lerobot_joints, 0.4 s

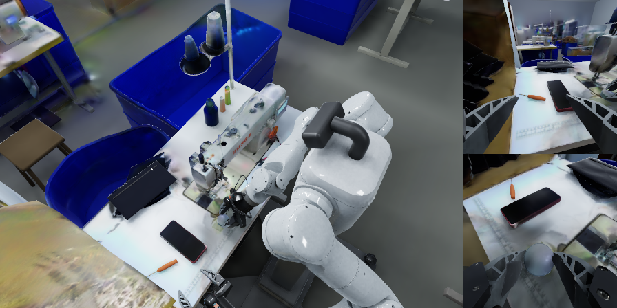R joints -56 -66 3 -120 76 37 -57, 257 136 51, 41 51 -76, 75 -66 -3, 45. L joints 147 -95 -142 -120 -27 -4 -56, 191 381 140, 94 -17 -29, -18 -98 0, 78. Camera -29 470 1091, 34 -47 -82, -82 -57 -1
{"right_j1.pos": -55.9, "right_j2.pos": -65.7, "right_j3.pos": 3.4, "right_j4.pos": -119.8, "right_j5.pos": 76.1, "right_j6.pos": 37.5, "right_j7.pos": -57.0, "right_grip.pos": 58, "left_j1.pos": 147.3, "left_j2.pos": -94.5, "left_j3.pos": -142.4, "left_j4.pos": -120.3, "left_j5.pos": -27.2, "left_j6.pos": -3.7, "left_j7.pos": -56.4, "left_grip.pos": 99}

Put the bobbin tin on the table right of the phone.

{"right_j1.pos": -49.1, "right_j2.pos": -81.5, "right_j3.pos": 4.6, "right_j4.pos": -95.8, "right_j5.pos": 78.2, "right_j6.pos": 42.9, "right_j7.pos": -47.7, "right_grip.pos": 40, "left_j1.pos": 147.3, "left_j2.pos": -94.5, "left_j3.pos": -142.4, "left_j4.pos": -120.3, "left_j5.pos": -27.2, "left_j6.pos": -3.7, "left_j7.pos": -56.4, "left_grip.pos": 100}
